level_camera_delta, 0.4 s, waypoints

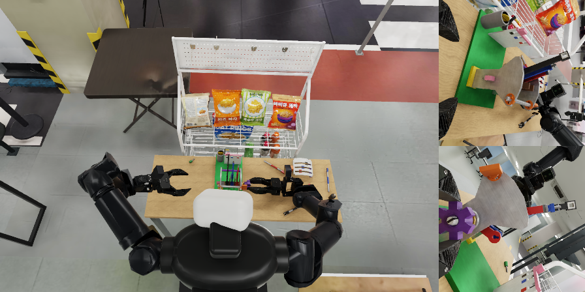R 161 1276 510, -100 1 6, 5 50 86, 50. L -133 1199 496, 85 47 24, 27 0 -96, 79. Camera 1347, 1 86 50, 100 -1 0

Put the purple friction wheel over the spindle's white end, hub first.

R488500500500500500457 L500500500500500500501
